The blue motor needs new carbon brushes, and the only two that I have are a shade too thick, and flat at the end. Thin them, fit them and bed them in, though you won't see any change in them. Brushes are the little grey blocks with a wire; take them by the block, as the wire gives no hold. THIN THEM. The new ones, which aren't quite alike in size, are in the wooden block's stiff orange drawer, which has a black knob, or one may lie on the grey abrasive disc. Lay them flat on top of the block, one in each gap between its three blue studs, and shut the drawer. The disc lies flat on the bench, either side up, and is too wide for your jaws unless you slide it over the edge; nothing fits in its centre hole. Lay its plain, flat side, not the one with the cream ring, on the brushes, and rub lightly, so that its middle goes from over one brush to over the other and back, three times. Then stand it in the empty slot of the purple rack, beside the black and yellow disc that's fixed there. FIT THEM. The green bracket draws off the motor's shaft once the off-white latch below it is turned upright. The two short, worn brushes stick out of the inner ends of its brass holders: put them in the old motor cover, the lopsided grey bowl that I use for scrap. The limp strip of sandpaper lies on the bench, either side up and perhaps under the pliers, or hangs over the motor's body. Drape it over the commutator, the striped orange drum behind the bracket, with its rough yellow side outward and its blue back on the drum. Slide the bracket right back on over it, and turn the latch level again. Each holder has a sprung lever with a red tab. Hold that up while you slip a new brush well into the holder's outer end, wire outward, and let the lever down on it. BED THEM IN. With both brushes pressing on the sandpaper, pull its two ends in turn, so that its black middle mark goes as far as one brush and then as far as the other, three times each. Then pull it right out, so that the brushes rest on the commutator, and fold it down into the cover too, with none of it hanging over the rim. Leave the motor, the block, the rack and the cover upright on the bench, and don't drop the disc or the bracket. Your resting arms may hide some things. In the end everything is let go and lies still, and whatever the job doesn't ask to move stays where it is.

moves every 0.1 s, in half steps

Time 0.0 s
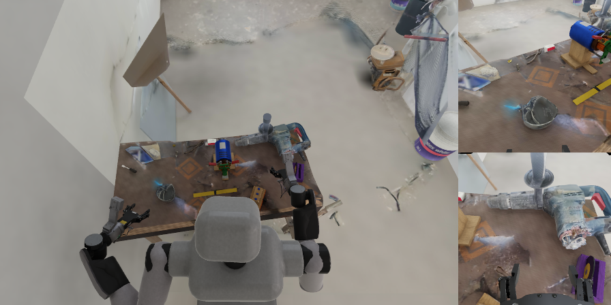C559 R555778396488559580599498516070e570768270 L392777343530560574593500463071e422747230

L544512510506512500487
L589522522512524503487
L611528525514528501486e501486486
L611526525514530501492e487480485
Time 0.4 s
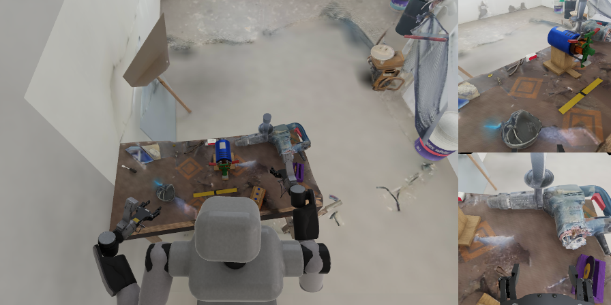C559 R555778396488559580599498516070e570768270 L408781348540554574586506449055e423747229

L611534519512532503489
L611530523512530503492
L611526525514528501483
L611524527514530501486e481510519
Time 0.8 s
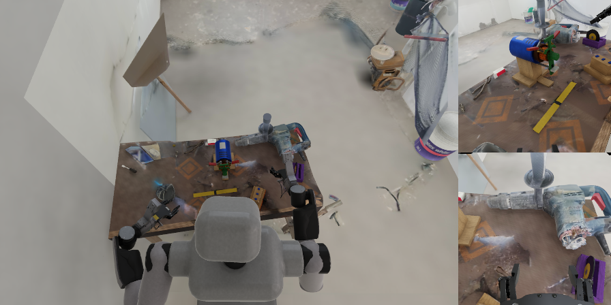C559 R555778396488559580599498516070e571768270 L430787353554548568572514432038e422748231

L609528527514530501485e475512527
L609530523514530503491
R491520484492482494487e556484499 L611528525512530501489
R482538465485466487487e600466499 L611524527514530501492
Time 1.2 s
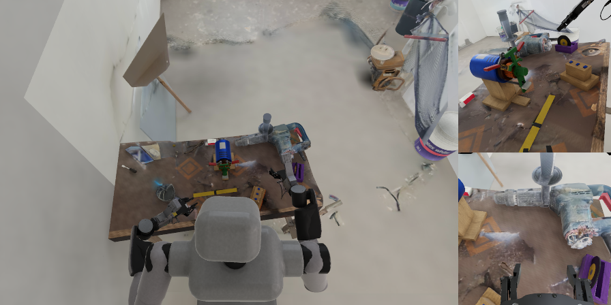C559 R553779395484560579598498521066e574767270 L449792357566544561558521421024e419751237

R490550457481460481485 L609524527514530501485
R486552457481458481491 L607526525514528501488
R488550457481460481489 L607526527514528503485
R486548459481460483492 L609524527514530501491
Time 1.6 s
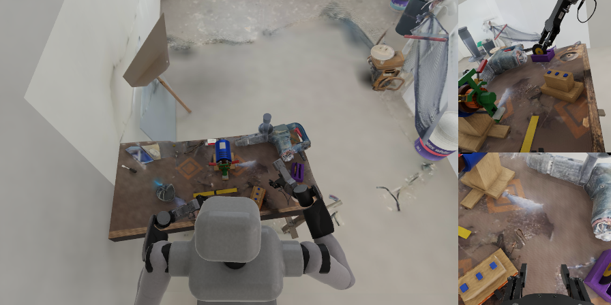C559 R549791385470574560585492553047e596756273 L474799362578540548537532413001e419759250

R486546461481460483489 L609522529516530501500
R488546461481460483492 L609526529514528501500
R488546461483458483489 L611524529514528501500
R490546463483458483492 L609522529514530501500
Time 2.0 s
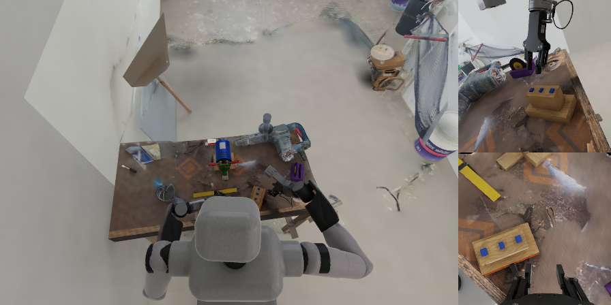C559 R544800376463585538564493577033e608746282 L496805368586536535518542411000e424766266

R490546463483460483500 L609522529514530501500
R488542465483460483500 L609524529514530503500
R486542465483460483500 L611524527514528503500
R485540467485460483500 L609522529514528501500
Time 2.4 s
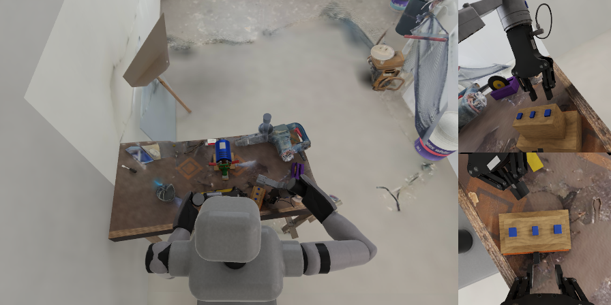C559 R541810367465593515537499593031e611740292 L517810373591536519498551414000e432769283

R493522484492478490500 L565510517508518500500
R498504502498494498500 L522500511
hold
hold
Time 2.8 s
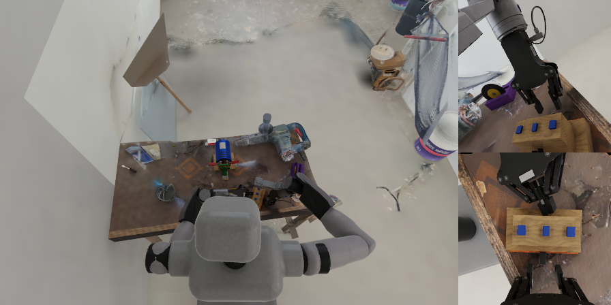C559 R541812366467594511531500595031e610739296 L522811375592535516494553416000e436768290

hold
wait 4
R494514500 L500504500
R488528501 L500508500
R486534501 L500510500
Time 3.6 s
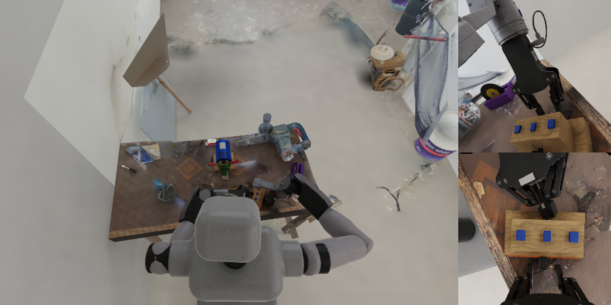C559 R540814367467594511531500595031e609740297 L523812374592535515494553416000e436768291

R486534501 L502510500
R492522502500500500470 L502510502
R498508500500500500470 L500508502e486496509
R502502500500500500483 L500504502e484496507
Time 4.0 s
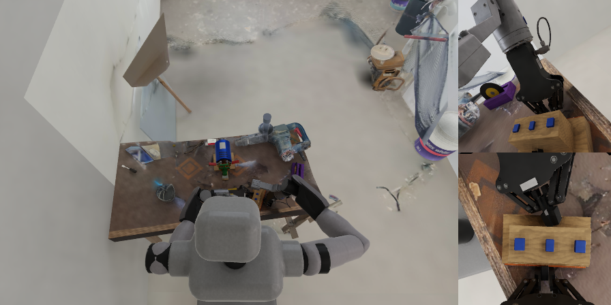C559 R538818367467594511531500595010e607743297 L523813375592535516494554416000e435768292

R500500500500500500492 L498506500
R500500500500500500492 L498504500
R500502500500500500492 L498502500
R500502500 L498502500
L498502498
L498502498
R500500498 L496504500
R500500498 L496504500
hold
L498502500
L498502498
L498502498
R514500495
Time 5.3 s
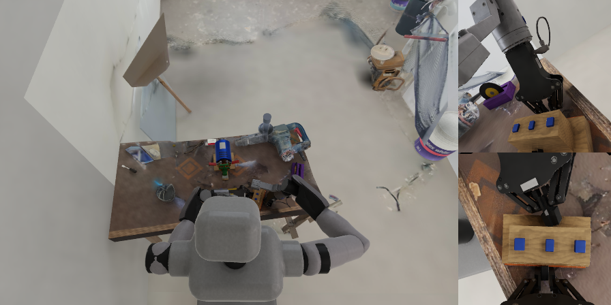C559 R538818367466594511531500595010e608742297 L523814375592535515494554416000e435768293

R526500491 L498502500
R537502490 L496504500
R537502490
R539502490
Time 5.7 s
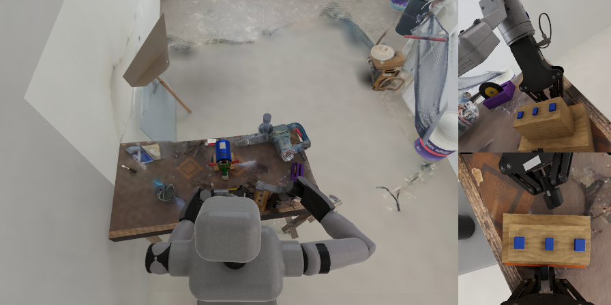C559 R544819365466593510530500595010e611739293 L523814375592535515494553416000e435768292

R539502490
R539500490
R539500490
R524502493500502498516
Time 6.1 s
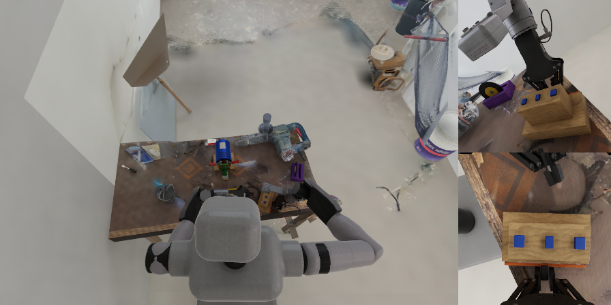C559 R550819362466594511531500595011e614736290 L523814375592535515494553416000e435768292

R510502498500502498516
R502500500500500500512
hold
hold
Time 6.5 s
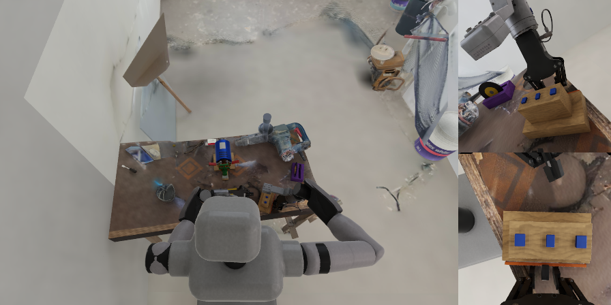C559 R551819362467594511531500595024e614736290 L523814375592535515494553416000e435768292

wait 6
L500492500
L500488500
R502500500500500500476 L502488500
R502500500500500500476 L502494502
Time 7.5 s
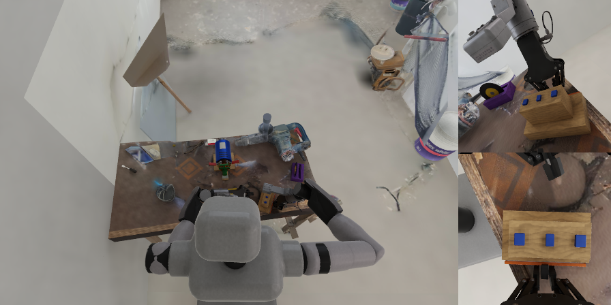C559 R551819362466594511531500595011e614736290 L523813375592535515494553416000e434768292

R500500500500500500488 L500498500
R500500500500500500492
R500500500500500500492
R500500500500500500492
R488500505
R476500509
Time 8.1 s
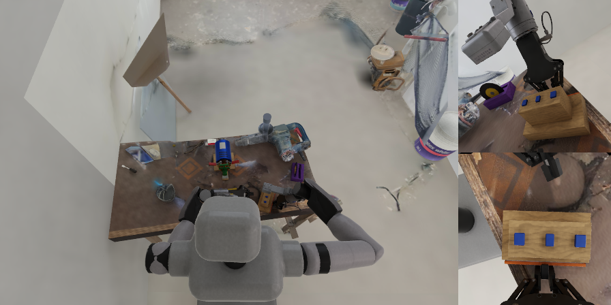C559 R551819363467594511531500595010e614736290 L523813375592535515494553416000e434768292

R467500511
R467500511
R467500513
R465500512 Le488498503
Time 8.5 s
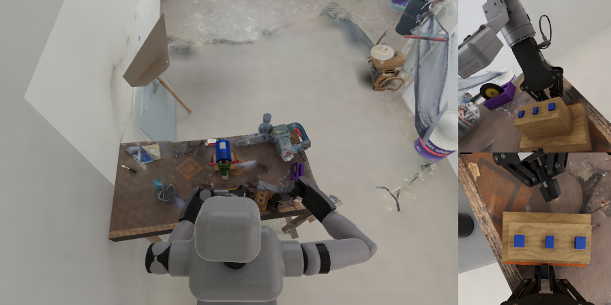C559 R544819365467594511531500595010e611740294 L523813374592535515494553416000e434768292

R465500510 Le486496505
R465500510
R480500505
R490500502
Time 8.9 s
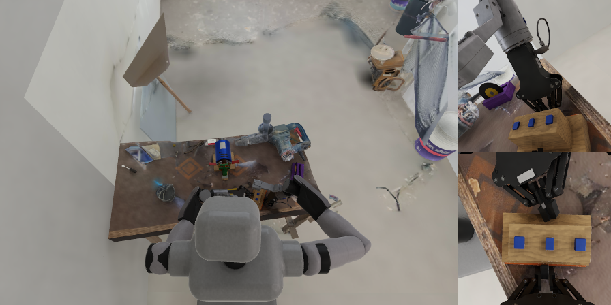C559 R539819367466594511531500595010e608742296 L523813374592535515494553415000e432768292

L502502502
L502508502
L500510500
L502506500
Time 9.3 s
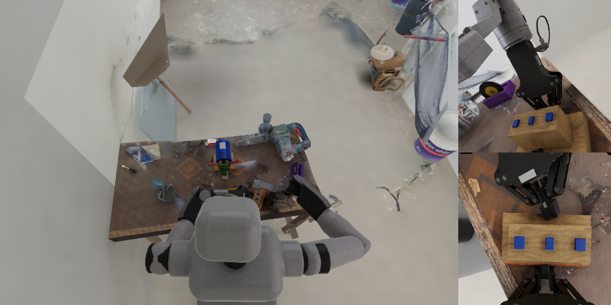C559 R539819367466594511531500595010e608742296 L523814375592535516494553416000e432767293

L502504500
L502506498
L502506498
L502506498
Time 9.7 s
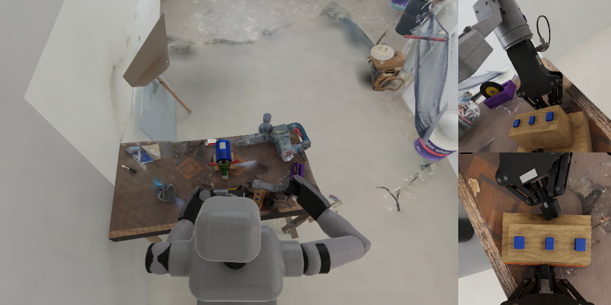C559 R539819367467594511531500595010e608742296 L523814375592535516494554416000e433767293

L502506496
L502506496
L502504496
L502504496
L502504496
L502504498
L502504498
L502504498
L502504496
L502504496
L502504498
R512500495 L502504498
R526500491 L502504496
R537500488 L500504496
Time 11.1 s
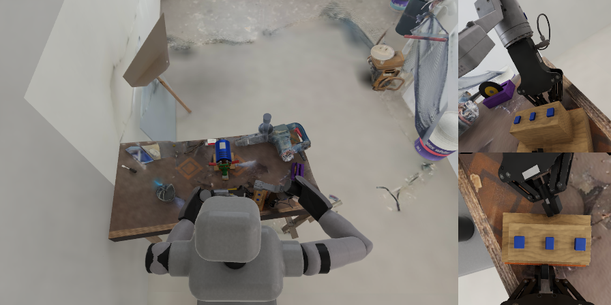C559 R542819366466593511530500595010e609741295 L523814375592535516494554416000e433767293

R541500488
R539500490
R539500490
R539500490
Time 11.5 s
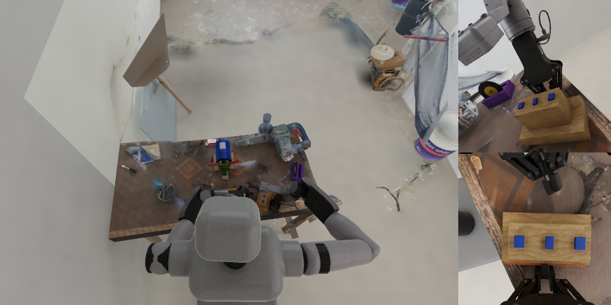C559 R547819364466593510530500595010e612738292 L523814375592535516494554416000e433767293

R541500488
R526500493500502498516
R512500497500502498516
R504500500500500498512
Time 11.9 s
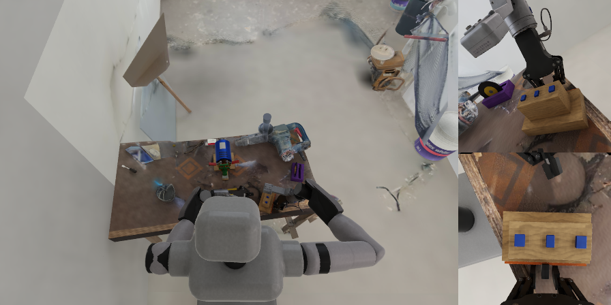C559 R552819362466594511531500595022e614736289 L523815375592535516494553416000e433767293

R504498500
R504498500
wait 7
L500490496499518486500
L500480490495536472500
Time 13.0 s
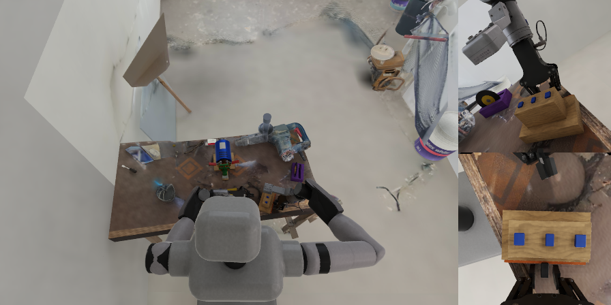C559 R552819362467594511531500595024e614735289 L523813372596527506490553416000e434767297

R500500500500500500476 L496492506497522484500
R500500502500500500476 L499502512
R500500500500500500488
R500500500500500500492
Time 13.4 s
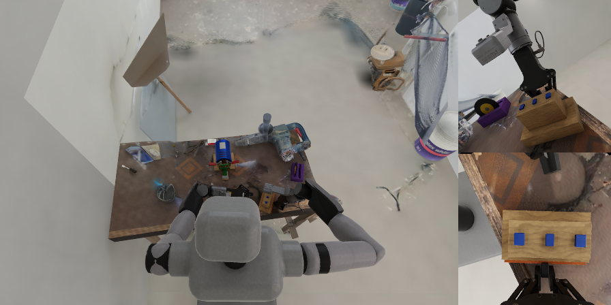C559 R552819362467594511531500595010e614735289 L523812373597524500487553416000e435764305

R500500502500500500492
R500500502500500500492
R488500505
R475500511
R465500512
R463500512
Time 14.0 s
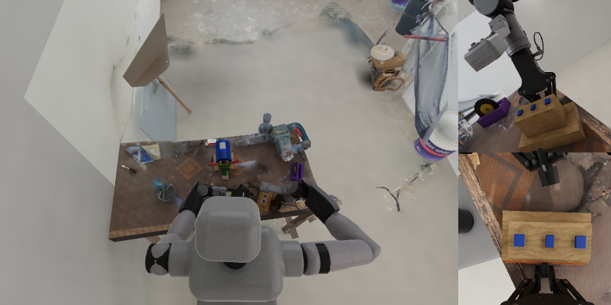C559 R548819364468594510531500595010e612738292 L523812373597523500487553416000e435764305

R463500512 Le488496505
R463500512 Le488496505
R463500512 L496504500
R463500512 L496502502
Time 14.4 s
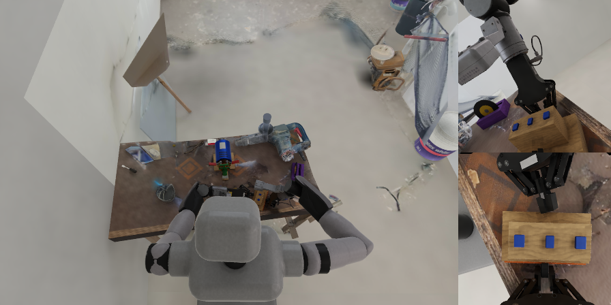C559 R542819366468594511531500595010e609741295 L524812373597523499487553416000e434764306

R476500507 L496500502
R490500504
L500504500
L502508500
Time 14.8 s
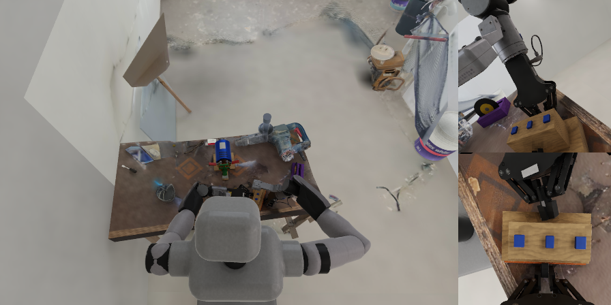C559 R540819367467594510531500595010e608742296 L523813373597524500487553416000e434764306

L502508500
L504504498
L502506498
L502508498
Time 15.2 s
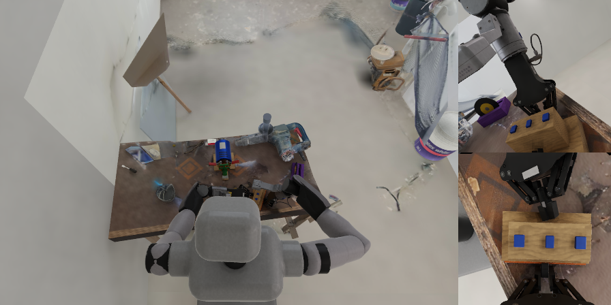C559 R540819367467594510531500595010e608742297 L523813374597523500488553416000e435764306

L502506496e494496508
L500506496e492496506
L498506496
L498506498
